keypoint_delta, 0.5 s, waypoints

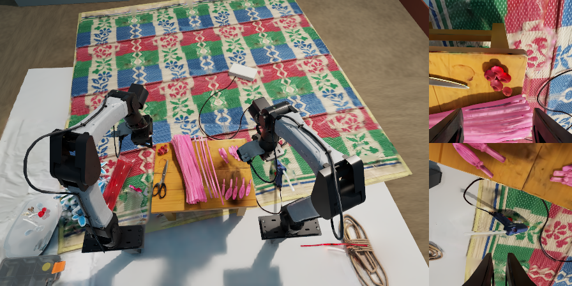R 162 781 399, 0 100 -1, -41 1 91, 13. L -266 820 500, 13 99 3, -9 -1 100, 54. Camera 1186, -1 86 51, 100 1 0

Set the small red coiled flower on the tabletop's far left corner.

R500500500498500504502500496 L459452477500503498498499489
